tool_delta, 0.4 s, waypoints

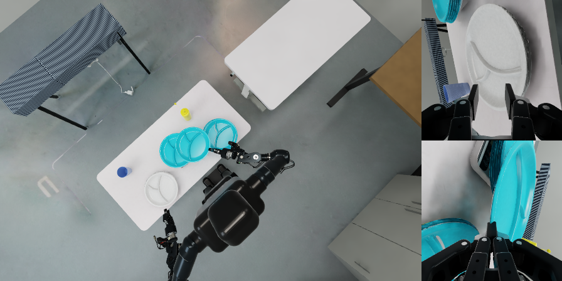R -7 1321 51, -80 56 23, -54 -83 15, 2. L -317 1329 -390, -35 57 74, 24 82 -52, 35. Camera 1461, 0 100 9, 100 0 0

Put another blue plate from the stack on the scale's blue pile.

R551547589499510493498 L500500500500500500501
